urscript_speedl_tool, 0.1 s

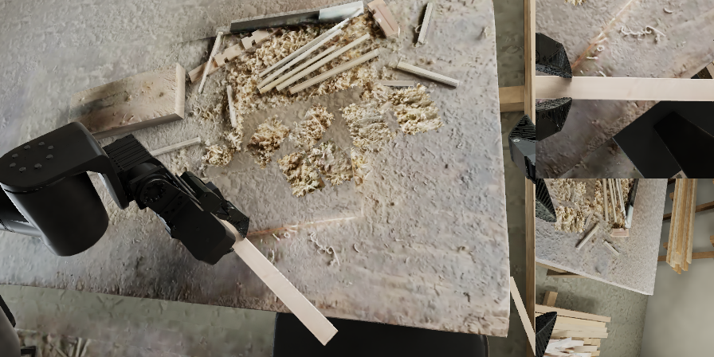R 134 498 220, -17 59 79, 98 2 19, 95. L -325 644 124, 4 98 -18, -69 -10 -71, 25. Camera 715, -36 88 30, 92 38 0

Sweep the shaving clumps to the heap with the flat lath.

speedl(in_tool([0.000, 0.000, 0.000, 0.00, 0.00, 0.00]), a=5) # right
rq_move(0) # right
speedl(in_tool([-0.019, 0.007, -0.007, 0.00, -0.01, -0.03]), a=5) # left
rq_move(255) # left
